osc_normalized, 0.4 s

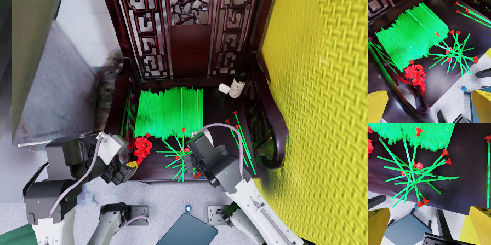R 210 -103 212, 35 11 -93, 27 -96 -1, 94. L 202 164 302, 50 -44 -75, -65 -76 1, 94. Camera 75 -45 906, 36 1 -93, -1 -100 -2

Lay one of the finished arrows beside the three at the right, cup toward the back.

[-0.040, 0.109, -0.104, -0.001, 0.016, 0.035, -1.00, -0.089, -0.117, -0.046, -0.029, -0.003, -0.225, -1.00]
